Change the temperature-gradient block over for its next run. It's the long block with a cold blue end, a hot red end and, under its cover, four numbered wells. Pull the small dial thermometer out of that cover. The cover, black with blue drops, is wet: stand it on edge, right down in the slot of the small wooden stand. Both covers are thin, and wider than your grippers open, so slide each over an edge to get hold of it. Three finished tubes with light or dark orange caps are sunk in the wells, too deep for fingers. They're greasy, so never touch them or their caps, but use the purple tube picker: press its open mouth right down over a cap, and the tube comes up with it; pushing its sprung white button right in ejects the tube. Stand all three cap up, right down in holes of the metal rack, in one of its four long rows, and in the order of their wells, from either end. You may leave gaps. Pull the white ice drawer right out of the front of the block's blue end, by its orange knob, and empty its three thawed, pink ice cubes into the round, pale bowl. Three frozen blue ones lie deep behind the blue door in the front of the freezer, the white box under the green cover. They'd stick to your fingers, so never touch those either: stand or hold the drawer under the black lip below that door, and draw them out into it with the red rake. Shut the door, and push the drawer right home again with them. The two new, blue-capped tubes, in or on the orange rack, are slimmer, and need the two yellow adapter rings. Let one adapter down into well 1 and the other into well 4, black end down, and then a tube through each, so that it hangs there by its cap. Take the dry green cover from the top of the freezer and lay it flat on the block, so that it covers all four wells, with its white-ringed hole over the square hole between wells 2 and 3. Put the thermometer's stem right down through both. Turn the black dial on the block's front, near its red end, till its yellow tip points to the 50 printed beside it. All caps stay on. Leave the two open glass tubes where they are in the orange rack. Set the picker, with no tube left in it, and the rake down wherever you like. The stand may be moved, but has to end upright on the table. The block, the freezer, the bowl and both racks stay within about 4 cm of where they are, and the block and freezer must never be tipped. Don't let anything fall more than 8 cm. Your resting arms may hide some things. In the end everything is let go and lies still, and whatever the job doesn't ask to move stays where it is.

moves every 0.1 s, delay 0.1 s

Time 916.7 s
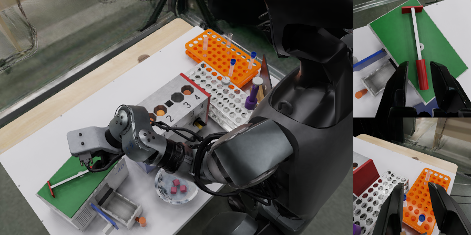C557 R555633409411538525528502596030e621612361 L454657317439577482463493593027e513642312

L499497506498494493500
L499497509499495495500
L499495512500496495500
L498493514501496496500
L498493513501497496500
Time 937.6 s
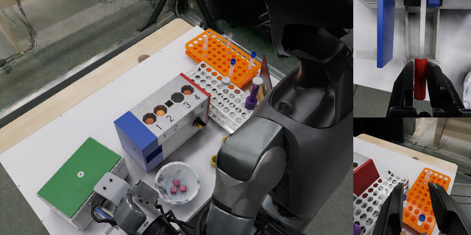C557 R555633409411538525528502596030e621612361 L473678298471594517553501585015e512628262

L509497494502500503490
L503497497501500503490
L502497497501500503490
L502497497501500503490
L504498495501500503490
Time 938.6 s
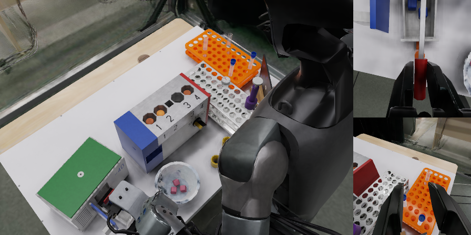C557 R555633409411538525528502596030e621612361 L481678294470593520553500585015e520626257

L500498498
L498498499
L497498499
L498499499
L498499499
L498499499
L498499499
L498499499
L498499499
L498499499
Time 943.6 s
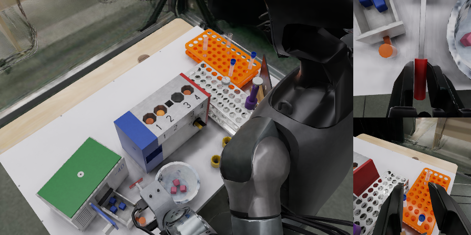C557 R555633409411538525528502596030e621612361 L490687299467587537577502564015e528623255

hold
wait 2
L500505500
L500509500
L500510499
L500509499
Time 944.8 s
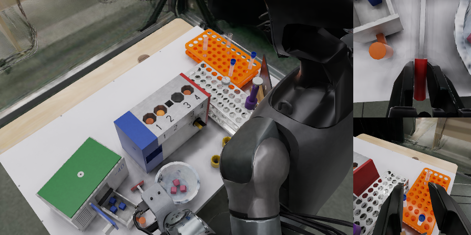C557 R555633409411538525528502596030e621612361 L490692300467587538577502563015e528625256

L502504497
L502503497499500499514
L502503497499500499512
L503503497499500498508
L504503497
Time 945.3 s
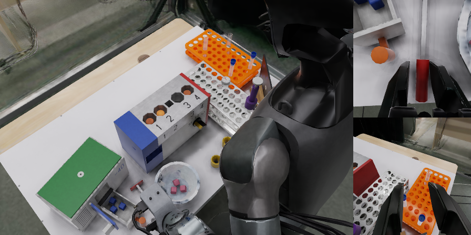C557 R555633409411538525528502596030e621612361 L489692300466586538577502564024e528626256

L505503497
L505504497
L505503497
L505504497
L505504497
L505503497
L505503497
L505503497
L504503497
L504503497
L504485497
L504466497
L492452501502495501500
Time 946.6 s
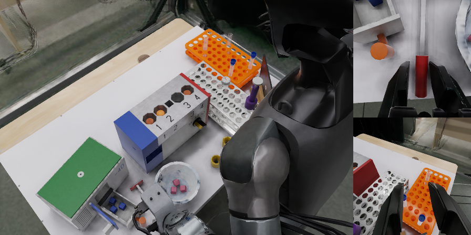C557 R555633409411538525528502596030e621612361 L490690299468587537578502563024e528625256

L477450506505491505500
L462455502506486507500
L454459497506483508500
L452470493505483506500
L456479491504484505500
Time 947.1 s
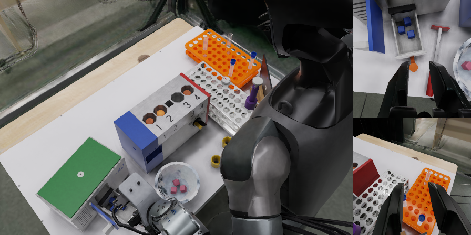C557 R555633409411538525528502596030e621612361 L478671299455582536566503575024e526621254

L462487487502485503500
L474492490502489502500
L478496491502492501475
L479499491502493501475
L479500492502493501489
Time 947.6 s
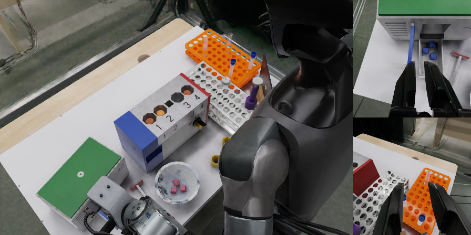C557 R555633409411538525528502596030e621612361 L465667295446578530553503585006e521623256

L482499494502493501500
L484498495502494501500
L486498495502496501500
L488498495502496501500
L488498497502496502500
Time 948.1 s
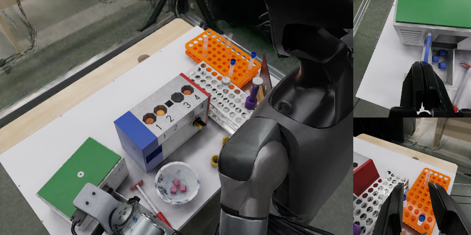C557 R555633409411538525528502596030e621612361 L459668292444578528546501589000e518625257

L487497497501496502500
L488497497501497502500
L492498497
L495497498
L495497499
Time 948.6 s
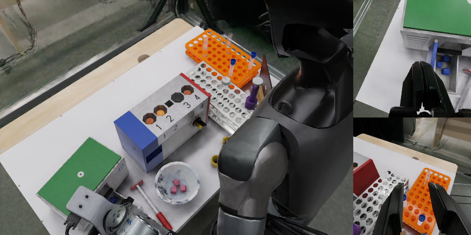C557 R555633409411538525528502596030e621612361 L457669292443577527543500590000e517625258

L496497499
L496497499
L496496499
L496497499
L496497499
L496497499
L496497499
L496496499
L496496499
L496497499
L497497499
L497497499
L496497499
L496497499
L497497499
L497497499
L497497499
L497497499
L497497499
L497497499
L497497499
L498498500
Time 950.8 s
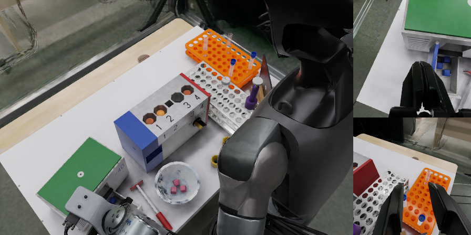C557 R555633409411538525528502596030e621612361 L456668291442577527543500591000e517625258

hold
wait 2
L499509500
L499519500
L504523504
L508519508
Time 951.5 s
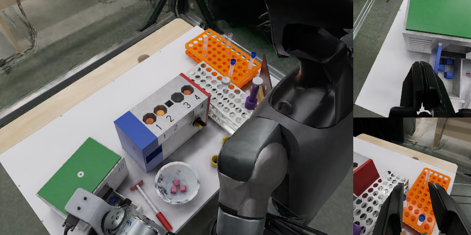C557 R555633409411538525528502596030e621612361 L455671291441576527542500591000e517627259

L512511514
L514505517500499499500
L514502523
L513502525500499498500
L509503526
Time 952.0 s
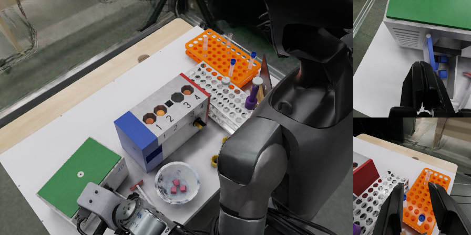C557 R555633409411538525528502596030e621612361 L458674296440576524539502592000e519631262

L506502524
L504502519501501498500
L503502516
L502502515502500498500
L501502514
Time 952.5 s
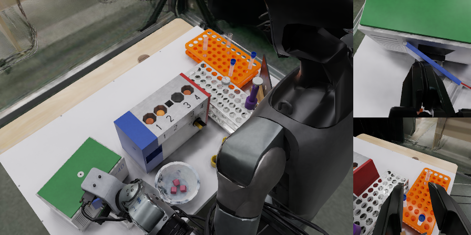C557 R555633409411538525528502596030e621612361 L459674303439576523538503592000e517634266

L500503512
L499503511
L499502511
L499502509
L501501507
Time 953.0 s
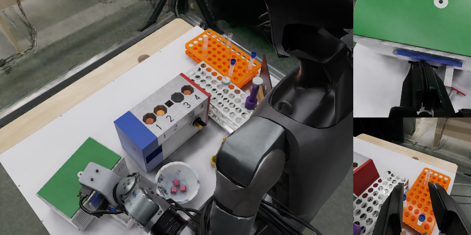C557 R555633409411538525528502596030e621612361 L457675307440577523537502593000e515636269

L501500506
L501499506
L501499506
L501499506
L501499506
L500499506
L500499505
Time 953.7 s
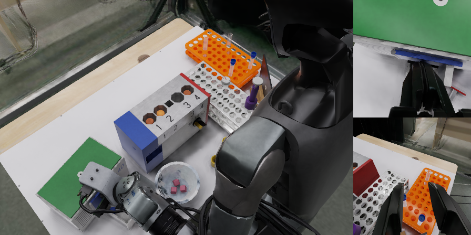C557 R555633409411538525528502596030e621612361 L457675307441577523538502593000e514636269

L500499504
L499498504
L499498503
L511493496
L522488489
L523489486502507502500
L518494487503514503500
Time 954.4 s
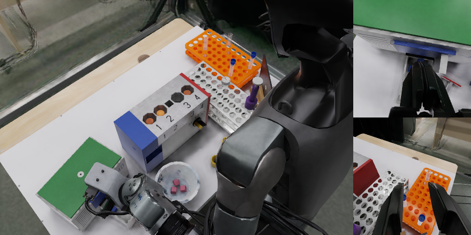C557 R555633409411538525528502596030e621612361 L462674306442577525540500592000e517634266

L511498490504520504500
L507499490504522506500
L508501490504523505528
L511505488503523504528
L510505488503523505519
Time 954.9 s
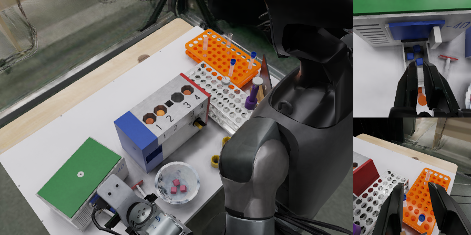C557 R555633409411538525528502596030e621612361 L468673302450572548565496576016e524625256

L511505487503523504500
L512506486503523504500
L513506484502523504500
L514507483502523504500
L515507483501523503500
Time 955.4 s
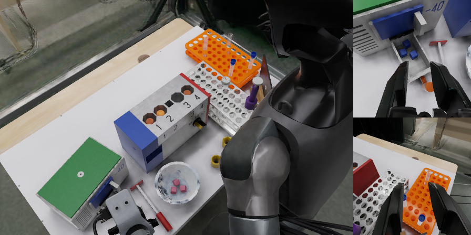C557 R555633409411538525528502596030e621612361 L472674298465564568588496548027e525621254

L514508483501521502500
L512507485501518502500
L511507486501515502500
L508505488499509501500
L508505489499508500500
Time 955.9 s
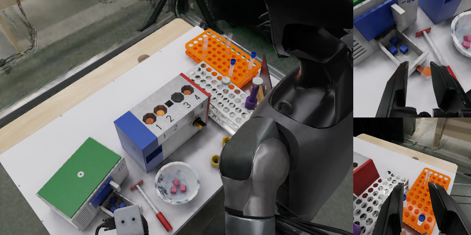C557 R555633409411538525528502596030e621612361 L476676295483559579598499521027e522623255

L509505489499509500500
L509506488500511500500
L510506488499511500500
L507505489498506500500
L506505491498502499500
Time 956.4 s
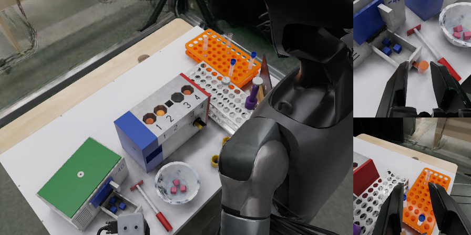C557 R555633409411538525528502596030e621612361 L478676293494557582600501507027e520625257

L504504494
L503504494
L504503495
L503504495
L503503495
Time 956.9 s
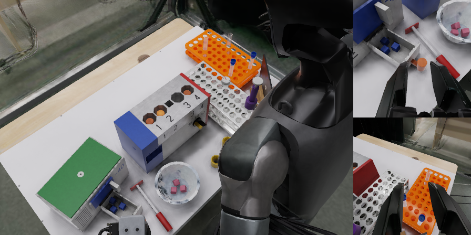C557 R555633409411538525528502596030e621612361 L478677293495557582600502505027e520625257

L503504495
L503504494
L504504494
L504503494
L503503495
L503503495
L503504495
L503504495
L503504495
L503503494
L503503494
L503503494
L503504494
L503504494
L503503495
L503502496
L503502497
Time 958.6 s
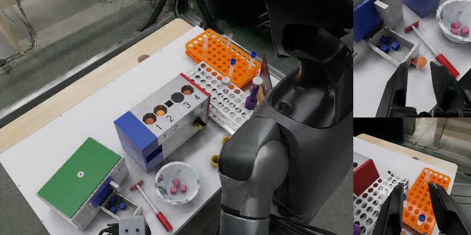C557 R555633409411538525528502596030e621612361 L479677292495557582600501505027e520625257

L502502497
L502502497
L502503496
L502503496
L502503496
L502502497
L502502497
L502502497
L502502496
L502503496
L502503496
L502503496
L502502497
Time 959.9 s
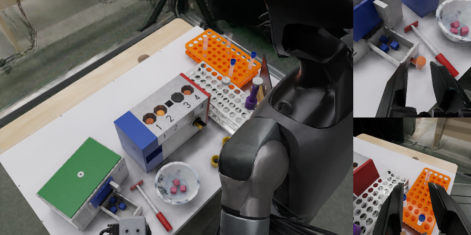C557 R555633409411538525528502596030e621612361 L479677292495557582600501505027e520625257

L502502497
L502502497
L502502497
L502502497
L502502498
L501501499
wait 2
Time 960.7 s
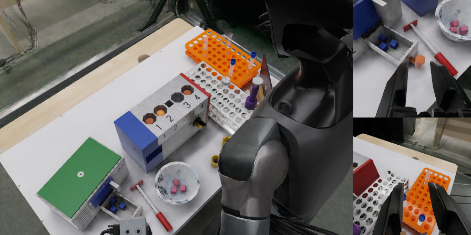C557 R555633409411538525528502596030e621612361 L479677292496558582600500505027e520625257

L501509503
L502516506499498500500
L502516505
L502514504
L501512505
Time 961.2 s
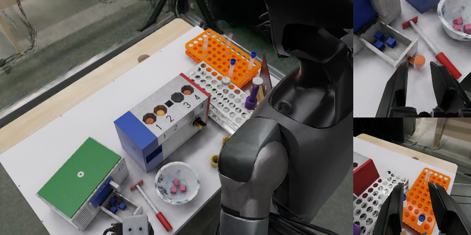C557 R555633409411538525528502596030e621612361 L480681293494558581600500507027e520627259

L502512506
L502510504
L501508504
L500507505
L500507506
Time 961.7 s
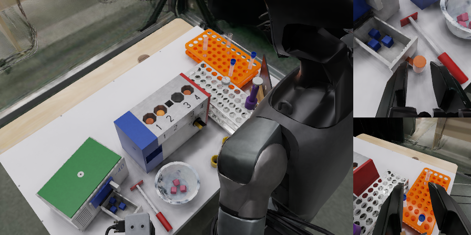C557 R555633409411538525528502596030e621612361 L480685296494558581600500507027e519630261

L500506506
L500504504
L500502502
hold
hold
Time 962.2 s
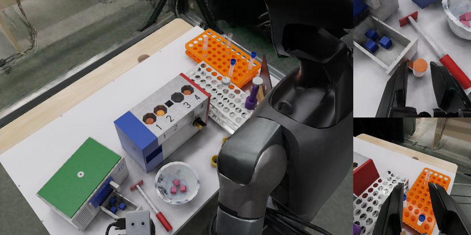C557 R555633409411538525528502596030e621612361 L480687297494559581600500507027e518631262

hold
hold
hold
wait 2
L500501500500499500473
L500500500500499500473
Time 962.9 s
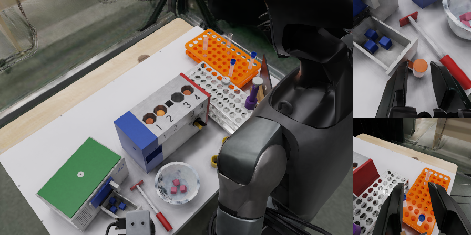C557 R555633409411538525528502596030e621612361 L480687297494558581600500507021e518631262

L501500500500500500485
L501500500500500500485
L501500500500500500485
L507500496
L513500491
L518497488
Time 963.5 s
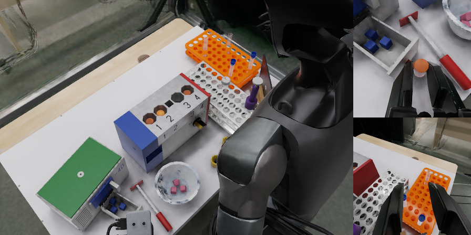C557 R555633409411538525528502596030e621612361 L481687297493558581600501508016e519631262

L519496486
L517489488
L514482490
L510471497502501500490
L505463503503503501490
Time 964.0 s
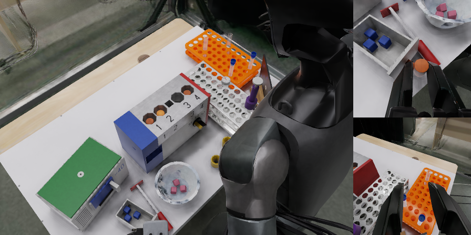C557 R555633409411538525528502596030e621612361 L490684291496560580600499506016e526626257

L509462513503510502490
L515464520504516503490
L520471525504519503490
L522477525504520502490
L523488525502521502490
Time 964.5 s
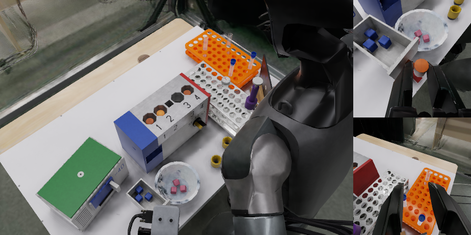C557 R555633409411538525528502596030e621612361 L497670297510557581599501486016e527616252

L523496522501519502490
L520501518500515501490e498506502
L514504515500510501490e499509504
L509506512500507500490
L508507510499506500490
